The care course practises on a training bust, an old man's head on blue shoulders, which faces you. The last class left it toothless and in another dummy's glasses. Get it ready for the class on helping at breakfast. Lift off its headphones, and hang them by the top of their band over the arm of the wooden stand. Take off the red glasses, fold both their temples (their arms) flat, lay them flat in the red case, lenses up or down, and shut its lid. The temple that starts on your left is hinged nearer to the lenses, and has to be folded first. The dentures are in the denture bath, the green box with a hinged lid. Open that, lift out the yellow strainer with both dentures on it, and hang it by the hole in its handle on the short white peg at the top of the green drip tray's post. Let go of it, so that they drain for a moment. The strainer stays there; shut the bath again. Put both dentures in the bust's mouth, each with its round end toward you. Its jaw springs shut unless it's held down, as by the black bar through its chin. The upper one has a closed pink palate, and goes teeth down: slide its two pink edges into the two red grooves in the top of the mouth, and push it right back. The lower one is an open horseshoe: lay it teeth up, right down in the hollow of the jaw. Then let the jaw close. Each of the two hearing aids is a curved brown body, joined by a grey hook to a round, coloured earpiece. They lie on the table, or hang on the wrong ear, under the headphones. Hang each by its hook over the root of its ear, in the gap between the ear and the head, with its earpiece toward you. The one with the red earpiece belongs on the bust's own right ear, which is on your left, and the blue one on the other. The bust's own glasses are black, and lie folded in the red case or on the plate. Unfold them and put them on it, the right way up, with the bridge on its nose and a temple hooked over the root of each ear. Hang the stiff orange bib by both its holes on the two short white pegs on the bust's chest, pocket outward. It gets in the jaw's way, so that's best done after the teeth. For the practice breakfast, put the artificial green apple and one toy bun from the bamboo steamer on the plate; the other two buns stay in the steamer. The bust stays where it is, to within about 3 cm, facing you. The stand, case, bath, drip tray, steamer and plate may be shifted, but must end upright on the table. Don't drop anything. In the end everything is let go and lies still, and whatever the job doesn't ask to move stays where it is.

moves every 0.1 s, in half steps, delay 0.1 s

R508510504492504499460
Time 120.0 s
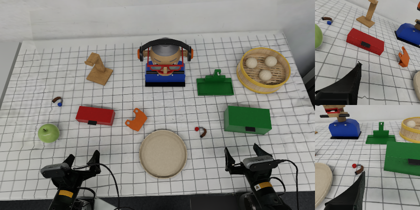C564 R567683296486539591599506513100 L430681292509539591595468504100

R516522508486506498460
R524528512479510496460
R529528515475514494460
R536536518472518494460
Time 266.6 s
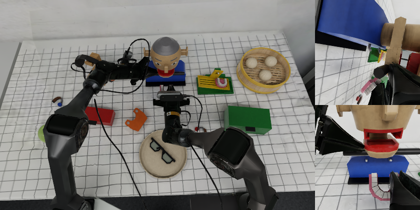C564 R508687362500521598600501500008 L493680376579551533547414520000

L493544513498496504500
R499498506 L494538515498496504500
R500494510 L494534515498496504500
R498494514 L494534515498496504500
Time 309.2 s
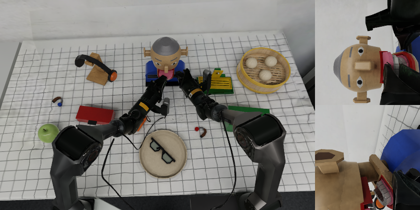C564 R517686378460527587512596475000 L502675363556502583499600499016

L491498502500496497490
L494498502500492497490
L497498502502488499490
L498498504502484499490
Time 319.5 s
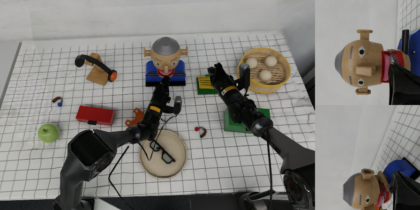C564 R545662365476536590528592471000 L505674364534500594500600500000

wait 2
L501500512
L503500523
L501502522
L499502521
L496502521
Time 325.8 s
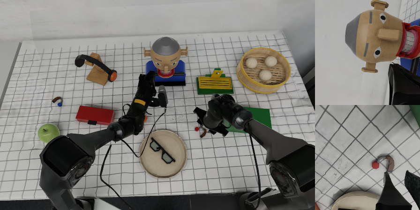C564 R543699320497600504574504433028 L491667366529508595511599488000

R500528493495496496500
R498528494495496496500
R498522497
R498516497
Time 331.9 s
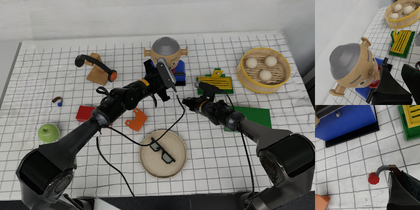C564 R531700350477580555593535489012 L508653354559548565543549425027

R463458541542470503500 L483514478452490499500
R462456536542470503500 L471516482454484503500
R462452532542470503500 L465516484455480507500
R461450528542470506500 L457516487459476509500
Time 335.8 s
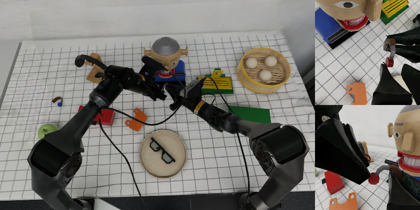C564 R505673354427513567568518571012 L497667345544585528574483435027

L506512505
L505512504
L508514504
L508514504
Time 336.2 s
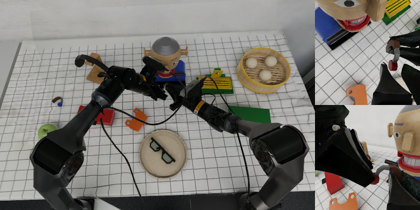C564 R505673354427513567568518571012 L498669347544585529574483435027

L506510501
L506504498
L505500496
L505500496
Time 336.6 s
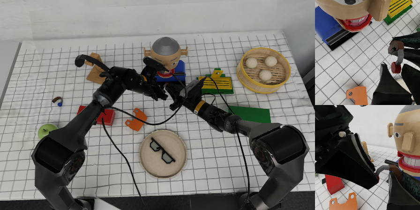C564 R505673354427513567568518571012 L498671347544585529574483435027

L505500496
L505500496
hold
hold
hold
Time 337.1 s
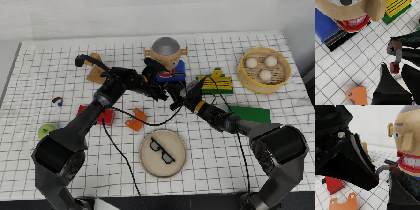C564 R505673354427513567568518571012 L499671347544585528573484434027

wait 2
L500500500502502499495
L500500500502500499495
L498500501502500499492
L498498501500500500492
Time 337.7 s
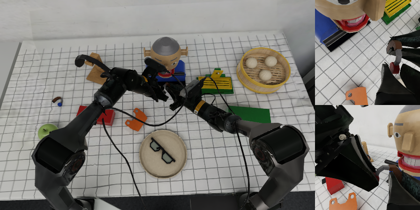C564 R505673354427513567568518571012 L499672347544585528573484433022

L498496501500500500492
L498496501500500500493
L498496501500500500494
L498496501500500500495
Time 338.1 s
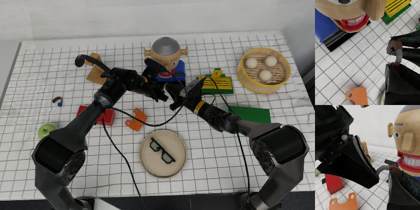C564 R505673354427513567568518571012 L499672347545585528573484434010

L498496501500500500495
L498496501500500500495
L498496501500500500495
L498498501500500500506
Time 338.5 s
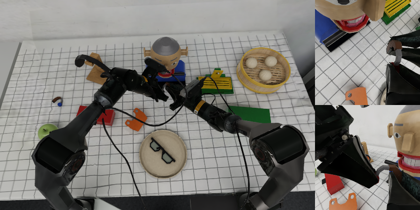C564 R505672354427513567568518571012 L499671347545585528573484433008

hold
hold
hold
R500502500499500498514
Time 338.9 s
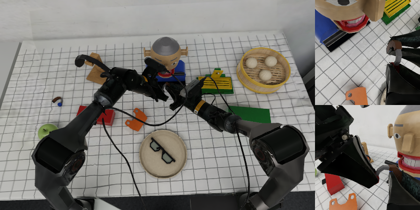C564 R505672354427513567568518571012 L499671347545585528573484433009

R500502500499500498511
R500502500499500498505
hold
hold
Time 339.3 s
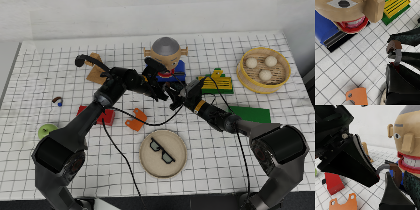C564 R505672354427513567568518571023 L499671347545585529573484433009

hold
R510498490
R518496484
R523498477
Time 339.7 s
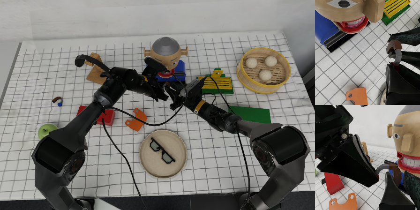C564 R505672354427513567569518571023 L499671347545585529573484433009

R522504476
R516502478
R513500480
R513498480
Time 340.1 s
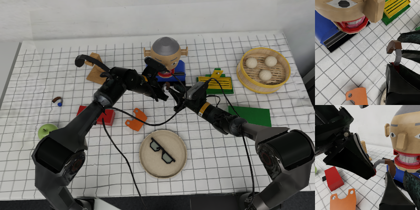C564 R509672351428514568569517570023 L499671347545585529573484433009

R514500482
R512500483
R507500487
R503500488
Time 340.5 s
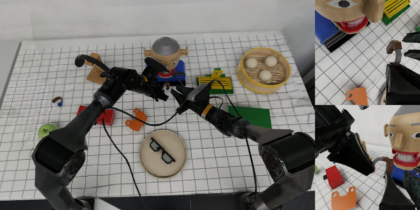C564 R511671350428514568569517570023 L499671347545585529573484433009

R500500490
R501500492
R500502493
R500502493
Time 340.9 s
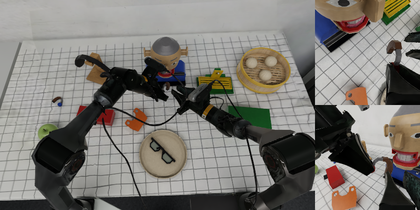C564 R511671349428514568569517570023 L499671347545585528573484433009

R501500494
R500500497
R500502497
hold
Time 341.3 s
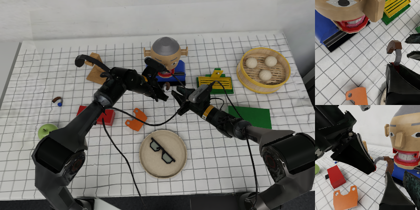C564 R511671349427513567568518571023 L499671347545585528573484433009

hold
hold
hold
L485504507502486506500
L471508512503472513500
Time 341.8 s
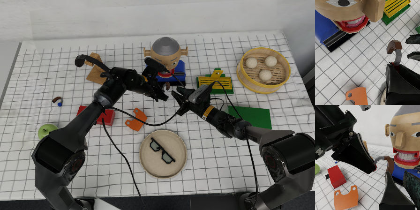C564 R511671348427513567568518571023 L499671347545585528573484433009

L460504520508460517500
L457496526513456517500
L460484530519456515500
L463476534523456513500
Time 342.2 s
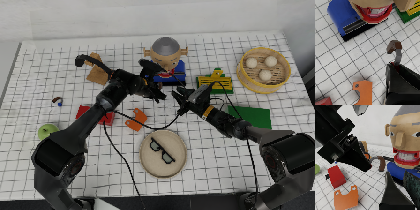C564 R511671348427513567568518571023 L492674349529588537586493449009

L467466533526458508500
L471460535531460504500
L476452534534462499500
L481446535538464496500
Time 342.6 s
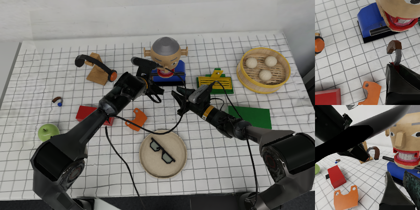C564 R511671348427513567568518571023 L486671354512584553596504471009

L490438533540468492500
L494432532541472491500
L502424529543476487500
L507420525545478483500
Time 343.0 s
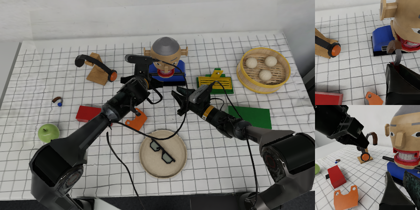C564 R511671348427513567568518571023 L483663359502572570599506491009

L509436525535486486500
L509456525523494490500
L508470524514500495500
L508476524509502495500
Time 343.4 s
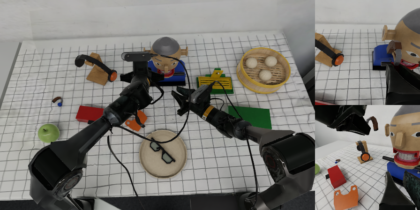C564 R511671348427513567568518571023 L483655362499560580600501500009

L509480525509500498500
L507482525509500498500
L504482525509500498500
L501484522507500500500
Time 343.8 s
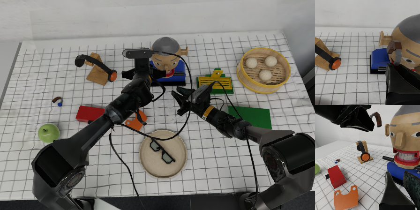C564 R511671348427513567568518571023 L485654365500559581600500500009

L502484516507500500500
L503486513507502500500
L503488510
L503488510
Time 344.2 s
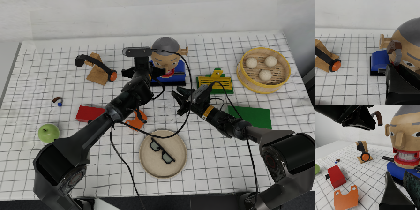C564 R511671348427513567568518571023 L485653366500558582600499500009

L502488509
L500490507
L501494504
L501496502
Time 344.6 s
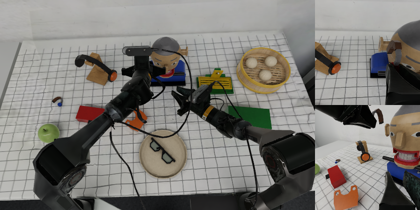C564 R511671348427513567568518571023 L485652367501556583600500499009

hold
hold
hold
L503498523
L503494543
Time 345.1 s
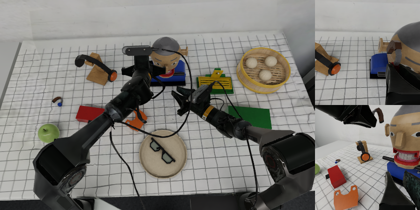C564 R511671348427513567568518571023 L485652368501555583600499500009

L501496537
L500502533
L500506530
L501506524
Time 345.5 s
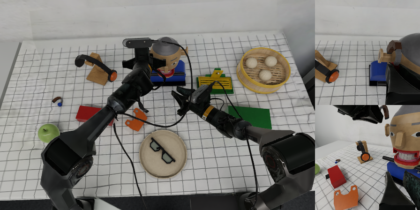C564 R511671348427513567568518571023 L485651374501554584600499500009

L499508521
L501508517
L501510517
L500510513
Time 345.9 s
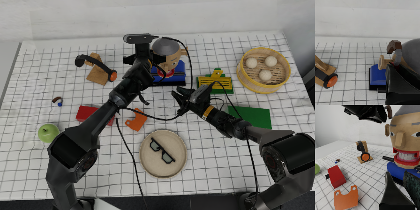C564 R511671348427513567568518571023 L485651379501555584600499500009

L499514506
L501516502
L503520500
L502518499
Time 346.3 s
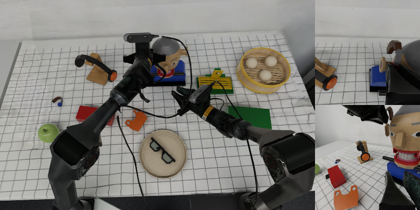C564 R511671348427513567568518571023 L485653381501555584600499500009

L500516497
L499512498
L499510498
L499510498
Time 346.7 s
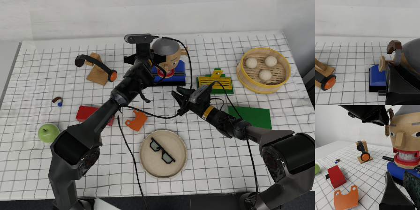C564 R511671348427513567568518571023 L486654381501555583600499499009

L498510497
L499508498
L499504498
hold
hold
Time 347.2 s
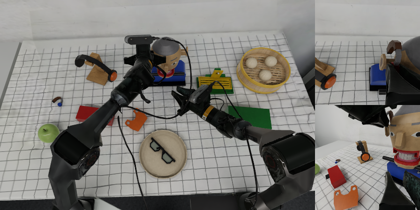C564 R511671348427513567568518571023 L485655380501556583600499499009

L500506500
L500512500
L500518500
L498522501
L498524501
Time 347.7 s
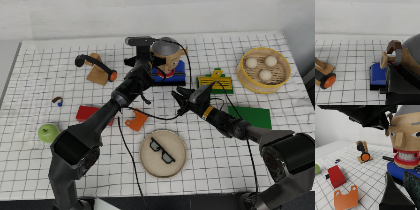C564 R511671348427513567568518571023 L485657380501556583600499499009

L498522501
L500516500
L498514501
L498514501
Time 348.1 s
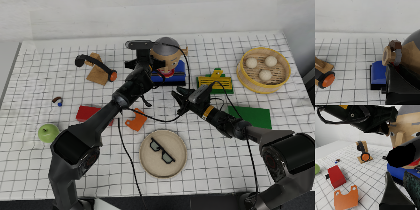C564 R511671348427513567568518571023 L485661380501556583600499499009

L498514501
L498514504
L498516504
L498512504
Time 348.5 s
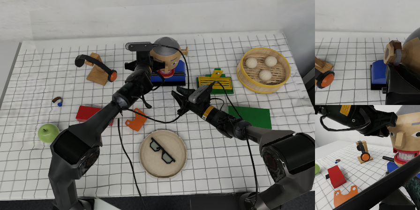C564 R511671348427513567568518571023 L485663381501556583600499499009

L500508503
L498504501
hold
hold
